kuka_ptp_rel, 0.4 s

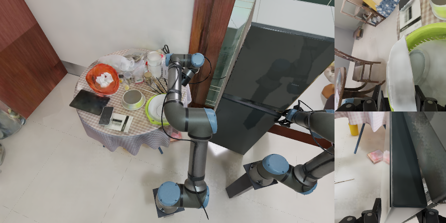R joints -137 -98 -132 -42 134 -104, 312 -571 622, 51 49 -70, 78 -61 14, 51. L joints -107 -131 -48 -144 125 -86, 541 167 811, -43 75 -51, 54 -23 -81, 49. Camera -169 366 1786, 53 -14 -84, -25 -97 1

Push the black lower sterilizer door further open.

R: PTP_REL {A1 0.00, A2 -0.05, A3 0.00, A4 -0.01, A5 0.03, A6 0.00}
R: GRIP(51.6)
L: PTP_REL {A1 1.23, A2 -2.48, A3 4.57, A4 -8.40, A5 -3.30, A6 -6.80}
L: GRIP(43.6)
